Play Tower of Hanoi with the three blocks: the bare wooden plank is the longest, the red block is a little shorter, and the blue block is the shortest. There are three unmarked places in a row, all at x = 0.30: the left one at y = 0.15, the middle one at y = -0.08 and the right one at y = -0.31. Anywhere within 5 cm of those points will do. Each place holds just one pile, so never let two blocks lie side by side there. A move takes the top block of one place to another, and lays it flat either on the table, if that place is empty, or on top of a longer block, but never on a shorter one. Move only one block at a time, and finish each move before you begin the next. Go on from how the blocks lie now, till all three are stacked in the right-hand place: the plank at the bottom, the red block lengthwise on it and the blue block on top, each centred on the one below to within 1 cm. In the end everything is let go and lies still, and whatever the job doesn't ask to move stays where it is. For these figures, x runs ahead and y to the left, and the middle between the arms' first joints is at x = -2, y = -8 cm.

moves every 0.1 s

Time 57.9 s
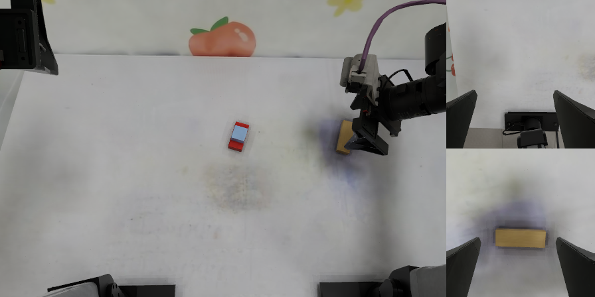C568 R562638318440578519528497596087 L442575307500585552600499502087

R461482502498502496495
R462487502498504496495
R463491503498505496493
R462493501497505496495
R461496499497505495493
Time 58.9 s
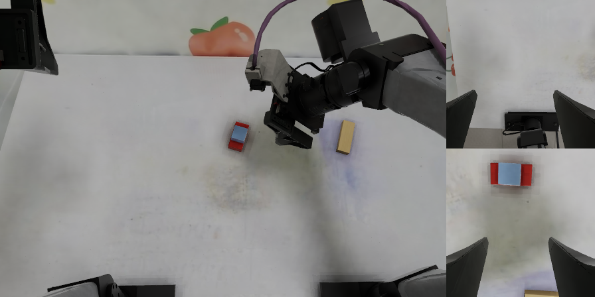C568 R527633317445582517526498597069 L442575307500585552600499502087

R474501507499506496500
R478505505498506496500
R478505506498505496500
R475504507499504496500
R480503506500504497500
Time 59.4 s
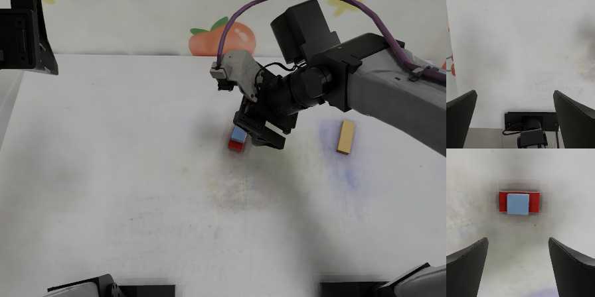C568 R518635316448584516528499596069 L442575307500585552600499502087

R485505507500504497500
R487506507500503497500
R487508507500503497500
R488508506500502498500
R489506506500502498500
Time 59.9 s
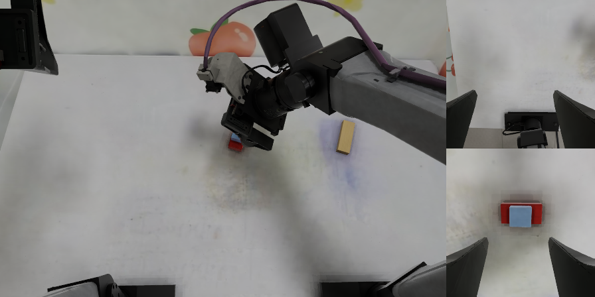C568 R514637316449585516529499596069 L442575307500585552600499502087

R489506506500502498500
R488506506501502498500
R489505506501502498500
R492504505501502497500
R494503506501502497500
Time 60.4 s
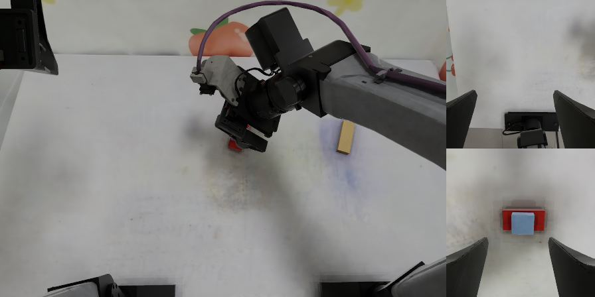C568 R512638316450585516529499596069 L442575307500585552600499502087

R495502506
R495502506
R495501506
R496501505
R498501503
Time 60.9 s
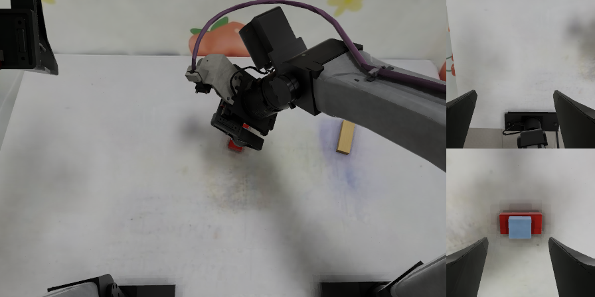C568 R511639318452586517530498595069 L442575307500585552600499502087

hold
hold
hold
hold
R499506500
R499510500
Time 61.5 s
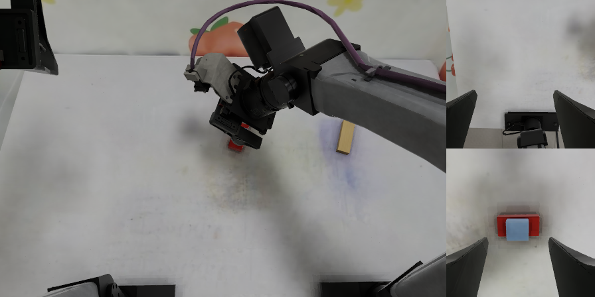C568 R510639319451585519531496595069 L442575307500585552600499502087

R501514498
R503516495
R505514492497500499500
R506516490496500498500
R506517490496500498500
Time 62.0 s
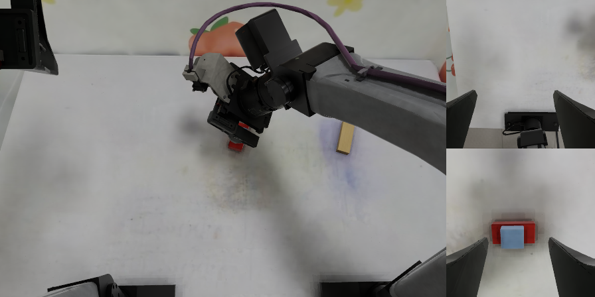C568 R509641320451584520531495595069 L442575307500585552600499502087

R506519490496500499500
R507520489496500498500
R507516489496500498500
R507513490496500498500
R506510491497500499500
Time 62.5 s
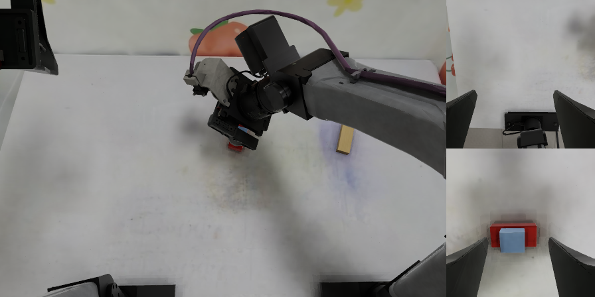C568 R509644320451585520531495595069 L442575307500585552600499502087

R506510491497500499500
R506510490496500499500
R506510490496500499500
R505507492497500499500
R503504495
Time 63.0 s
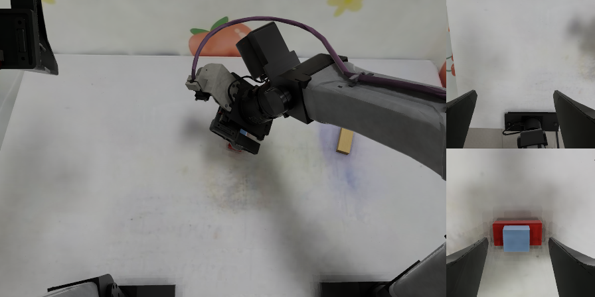C568 R510646318452586518531497595069 L442575307500585552600499502087

R501502497
R500500498
hold
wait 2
R500500499500500500460
R500500499500500500460
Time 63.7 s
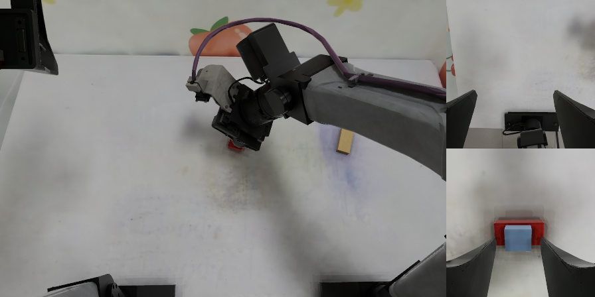C568 R510646318452586518531498595040 L442575307500585552600499502087

R500500499500500500460
R500499500500500500470
R500499500500500500473
R500499501500500500473
R500499500500500500473
R500484501
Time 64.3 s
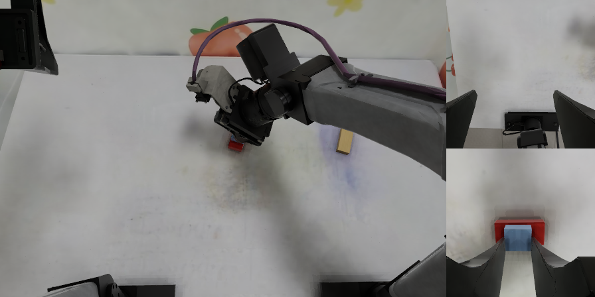C568 R511646317452586517531498595028 L442575307500585552600499502087

R500470500
R487461504
R471454510506500504490
R458456512508500505490
R454466509507501504490
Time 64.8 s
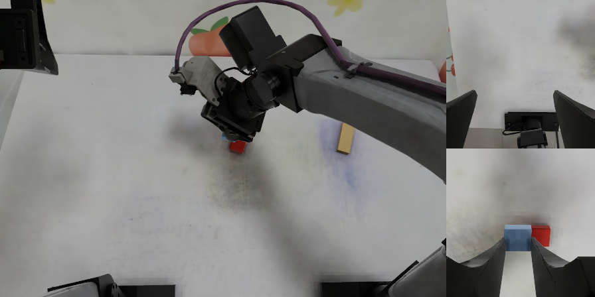C568 R504637315452587513529501596028 L442575307500585552600499502087

R454477507506502502490
R456488507504503500490
R458496505502504498490
R458497506502504498490
R456495507503504499490
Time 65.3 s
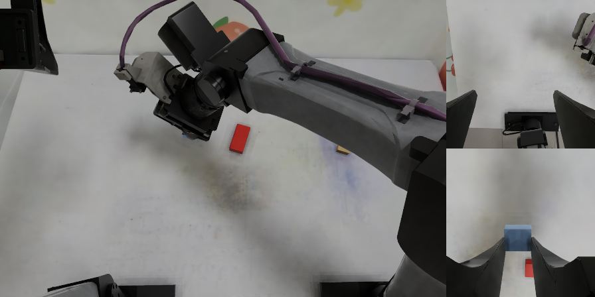C568 R485634314451586514528501596028 L442575307500585552600499502087

R455494507504504500490
R455495507504504500490
R455497506504504500490
R456502507504503500490
R457505506503503500490
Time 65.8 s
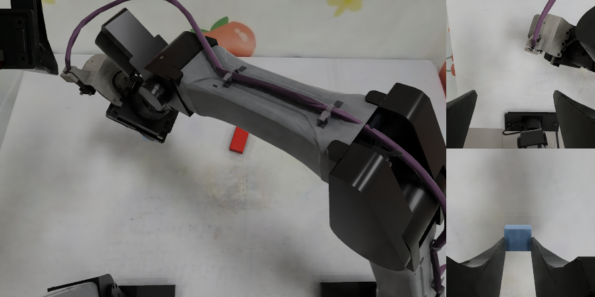C568 R467635314451586514529500596028 L442575307500585552600499502087

R472503507503503499490
R478508507503503500490
R480510508504503500490
R479513508505503501490
R483514508505502501490
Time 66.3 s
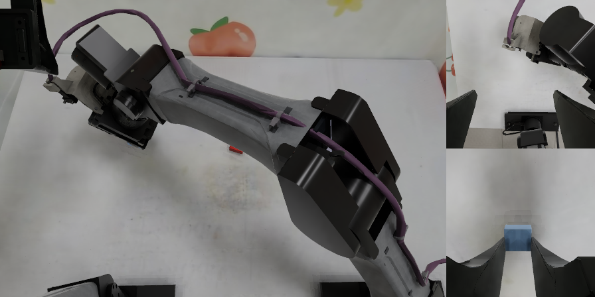C568 R459642313453587514530501595028 L442575307500585552600499502087

R489511508504502501490
R493509509504502501490
R495509508504502500490
R498511506503501499490
R500515505503501499490
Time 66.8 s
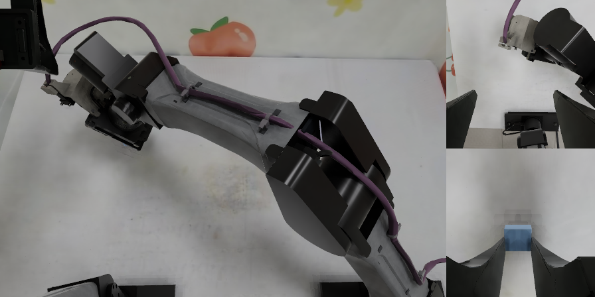C568 R457644314450585516530500595028 L442575307500585552600499502087

R500516504503501498490
R501516504502501498490
R500512504502501498490
R500510504502501498490
R500508504503501499490
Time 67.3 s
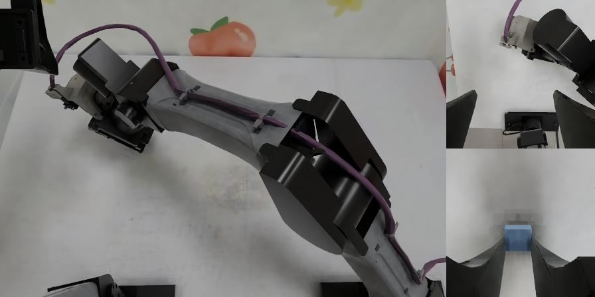C568 R457647314451586515530500595028 L442575307500585552600499502087

R500507505503501499490
R501506504503501498490
R500504505503501499490
R500503504
R500503502
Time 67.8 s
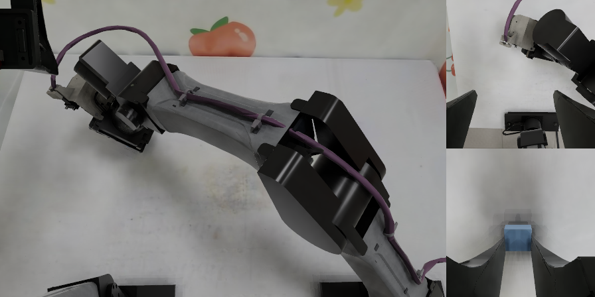C568 R457648315451586517531498595028 L442575307500585552600499502087

R501503500
R500502500
hold
hold
hold
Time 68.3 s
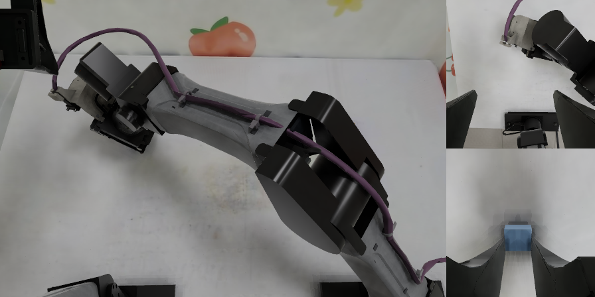C568 R457649315452586518532498595028 L442575307500585552600499502087

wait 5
R499501500
R499503500
R500503500500500500524
R501504499499500499524
R502504499499500499521
R502504499
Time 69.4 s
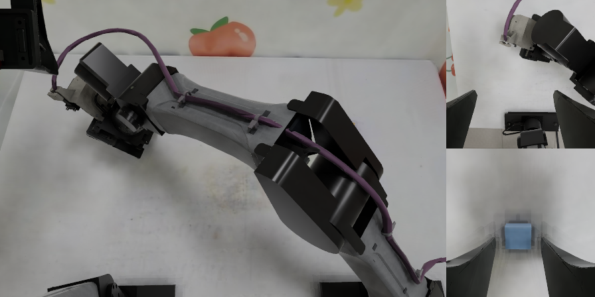C568 R457649315452586518532498595052 L442575307500585552600499502087

R501502499
R502502499
R501502499
R501488499500500499517
R501473499500501499517
R505464502501509501509
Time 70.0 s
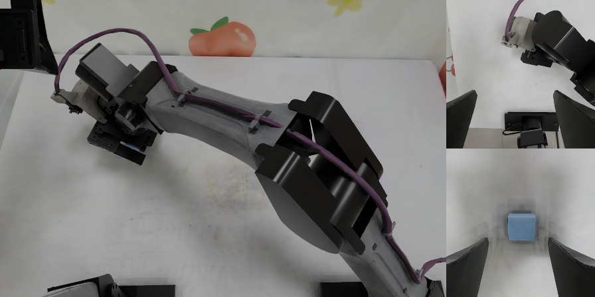C568 R459649314456588516532499595068 L442575307500585552600499502087

R505457508503517504500
R516459508503524504500
R525457507504527504500
R530461508504529505500
R530466510504530505500
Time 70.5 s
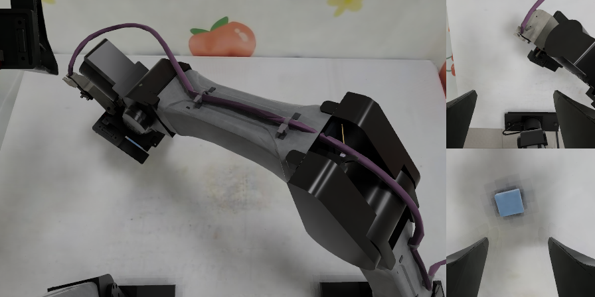C568 R467643313462588527554497584068 L442575307500585552600499502087

R532472509504531504500
R534474512504532504500
R536475514504532504500
R536475515505532505500
R535475514505532505500
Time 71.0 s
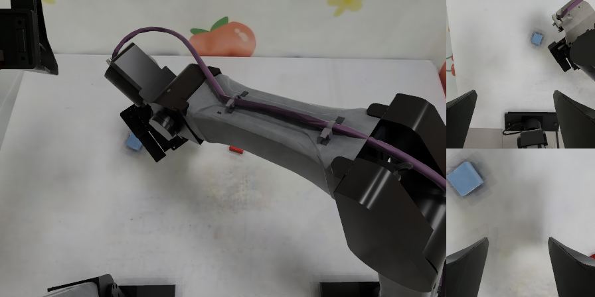C568 R480642313476589539580495560068 L442575307500585552600499502087

R535476513505532505500
R535477513505532505500
R537479512505532504500
R538480511505532504500
R539481510505532503500
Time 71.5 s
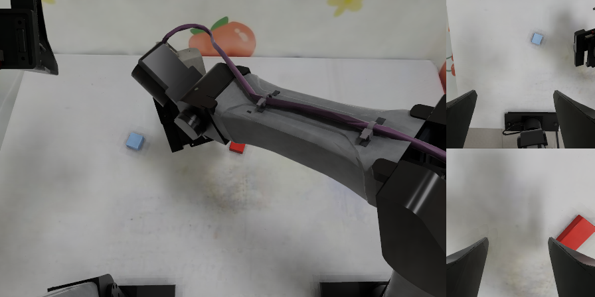C568 R493641314492588546596494528068 L442575307500585552600499502087

R539482510505532503500
R538484510506532503500
R527483509506524504500
R525485509506522504500
R524486508506520503500
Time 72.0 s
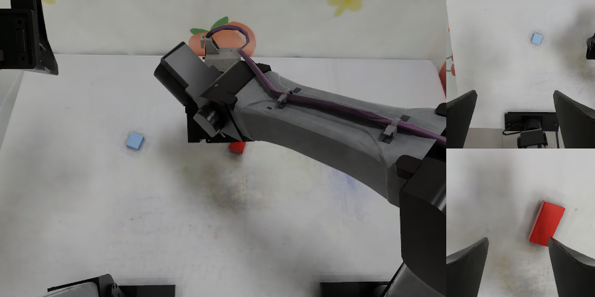C568 R503641315506588548600493499068 L442575307500585552600499502087

R526487507505520502500
R520485507505516502500
R515487507505514503500
R513489506505512503500
R513491505505512502500
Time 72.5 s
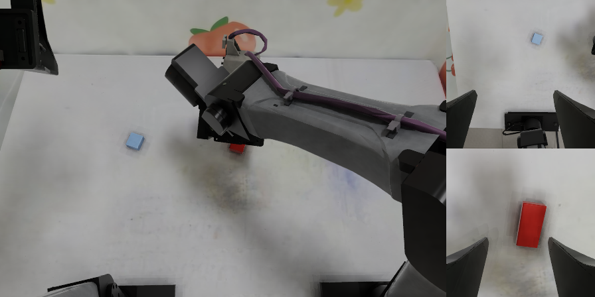C568 R508643315514588546598493484068 L442575307500585552600499502087

R512491506505511502500
R512492507505511502500
R513494506504511501500
R512494506504510501500
R510493506504508501500
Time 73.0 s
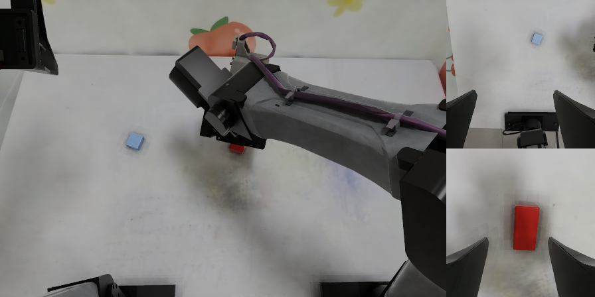C568 R510644315517587546597494475068 L442575307500585552600499502087

R509493505503506500500
R509493505503504500500
R508493505503504500500
R508493504503504500500
R506492504503503500500
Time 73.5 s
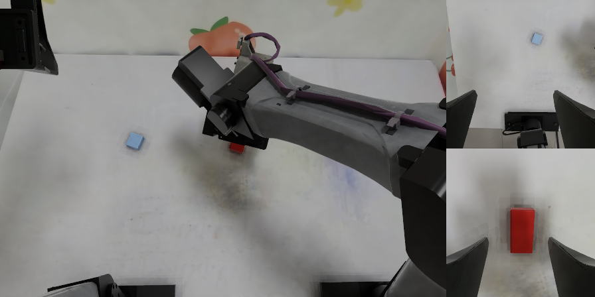C568 R511644316519587546596494472068 L442575307500585552600499502087

R504492502503502500500
R502492502
R500493501
R500496500
hold
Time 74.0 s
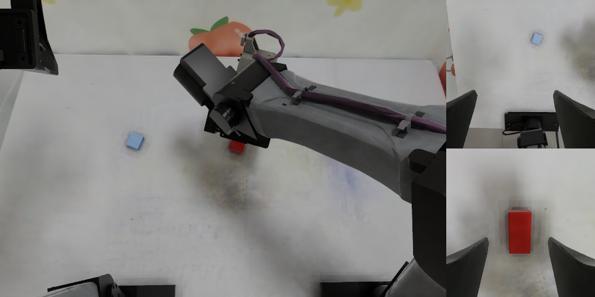C568 R512642316520585548595495470068 L442575307500585552600499502087

hold
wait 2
R499506498
R499511497
R499514496500501501500
R497513498
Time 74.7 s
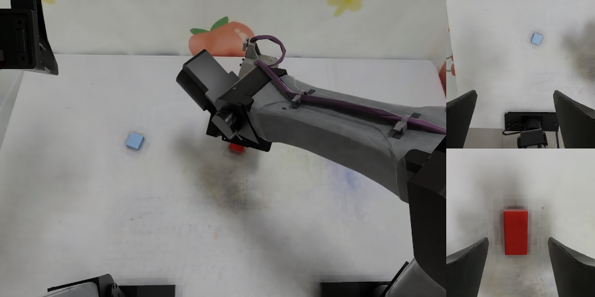C568 R513645315520586548595495469068 L442575307500585552600499502087

R496510498
R496510499
R496512500
R496513500
R497515499
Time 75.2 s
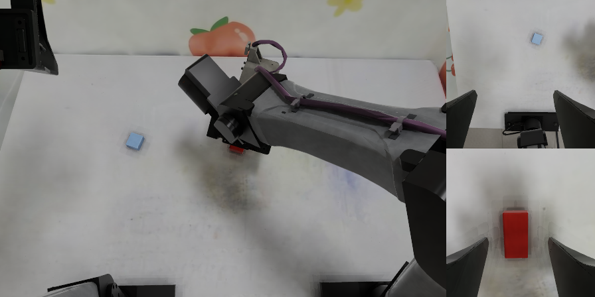C568 R513647315519585549595497468068 L442575307500585552600499502087

R497514499
R498513498
R497512499
R497512499
R497511499
R498511499
